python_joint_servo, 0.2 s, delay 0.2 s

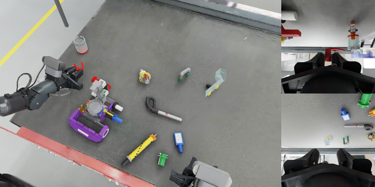R joints -19 52 -35 32 28 -40, 281 -326 179, 83 -3 -56, 4 100 0, 37. L joints -4 102 -53 0 -19 -2, 487 211 105, 90 -13 -42, 13 99 -2, 14. Camera 131 -195 760, 46 17 -87, 35 -94 0
right.servo_j([-0.324, 0.906, -0.617, 0.566, 0.494, -0.697])
right.gripper.move(0.037)
left.servo_j([-0.064, 1.774, -0.921, 0.005, -0.338, -0.031])
left.gripper.move(0.014)

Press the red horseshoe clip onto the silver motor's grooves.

right.gripper.move(0.036)
left.servo_j([-0.058, 1.635, -0.914, 0.003, -0.314, -0.056])
left.gripper.move(0.000)
